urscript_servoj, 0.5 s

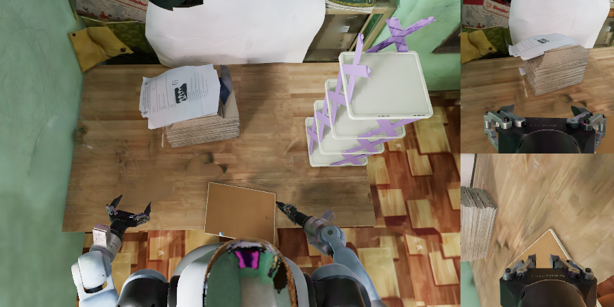R joints -89 52 20 96 104 -25 7, 317 -199 77, 55 52 -66, -48 -44 -75, 25. L joints 111 -78 -72 -135 -18 33 40, 301 336 340, 79 -21 -58, -25 -97 1, 103. Camera 63 30 1455, 34 -2 -94, -2 -100 1
servoj([-1.5570, 0.9146, 0.3424, 1.6785, 1.8210, -0.4334, 0.1171]) # right
rq_move(194) # right
servoj([1.9286, -1.3606, -1.2567, -2.3559, -0.3128, 0.5837, 0.6894]) # left
rq_move(0) # left

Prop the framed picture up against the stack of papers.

servoj([-1.6900, 0.9193, 0.2656, 1.3535, 1.6337, -0.3500, -0.5956]) # right
rq_move(142) # right
